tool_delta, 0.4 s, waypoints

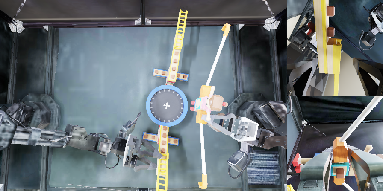R 160 523 -4, -97 -3 23, 3 -100 -2, 21. L 37 640 -143, 97 0 -25, 17 -76 63, 61. Camera 853, -1 99 11, 100 1 0

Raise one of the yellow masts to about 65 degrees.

R503494502501500499479 L519541500500501469501
